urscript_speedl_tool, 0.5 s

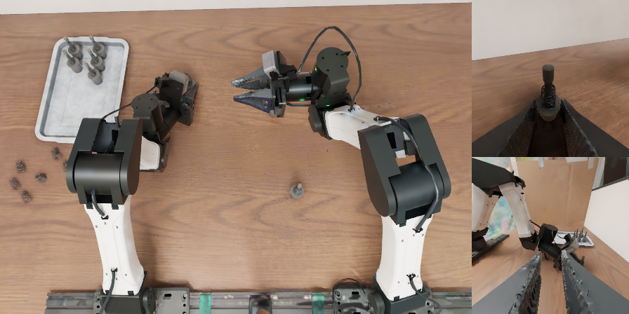R -17 707 385, -100 -1 -6, -6 -1 100, 31. L -148 871 489, 40 30 87, 91 0 -42, 26. Camera 895, -3 94 33, 100 3 0

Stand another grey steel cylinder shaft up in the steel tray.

speedl(in_tool([-0.001, 0.001, 0.012, 0.01, 0.00, 0.00]), a=5) # right
rq_move(173) # right
speedl(in_tool([0.136, 0.019, -0.092, -0.19, -0.01, 0.06]), a=5) # left
rq_move(214) # left
